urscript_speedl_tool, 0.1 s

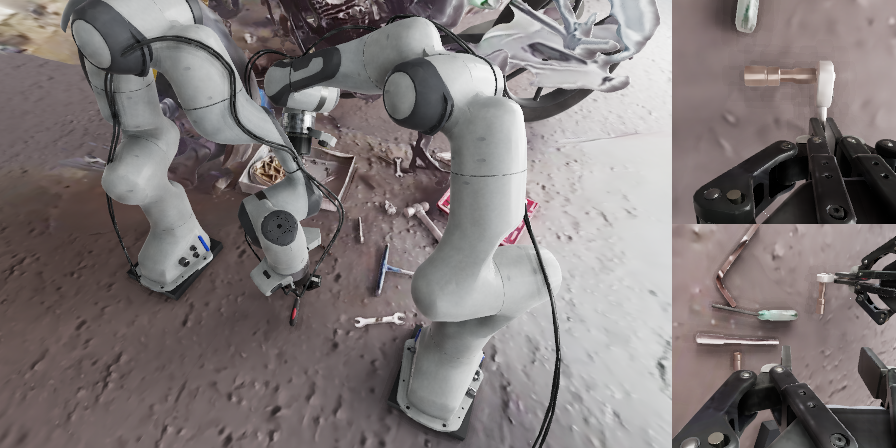R -109 719 748, -7 77 -63, -7 -64 -77, 55. L -92 863 544, 3 98 22, 99 0 -11, 7. Camera 898, 1 74 67, 100 -1 0

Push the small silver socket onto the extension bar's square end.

speedl(in_tool([0.001, 0.001, -0.004, 0.00, 0.00, 0.00]), a=5) # right
rq_move(94) # right
speedl(in_tool([-0.002, -0.001, 0.016, 0.00, 0.00, 0.00]), a=5) # left
rq_move(255) # left
